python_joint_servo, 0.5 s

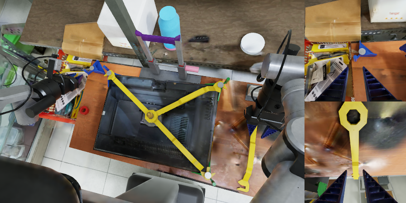R joints -61 -44 67 -33 -90 92 -87, 289 -373 65, -46 4 -89, -8 -100 -1, 37. L joints -30 79 -66 -102 -2 26 -2, 426 365 91, 70 -6 -71, -9 -100 0, 34. Camera 179 -173 854, 22 23 -95, 18 -96 -20
right.servo_j([-1.059, -0.775, 1.170, -0.576, -1.574, 1.599, -1.515])
right.gripper.move(0.037)
left.servo_j([-0.519, 1.379, -1.151, -1.777, -0.041, 0.446, -0.041])
left.gripper.move(0.034)

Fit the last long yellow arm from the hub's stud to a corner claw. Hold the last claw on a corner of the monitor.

right.servo_j([-1.048, -0.731, 1.178, -0.501, -1.572, 1.578, -1.552])
right.gripper.move(0.044)
left.servo_j([-0.549, 1.327, -1.167, -1.704, -0.026, 0.425, -0.019])
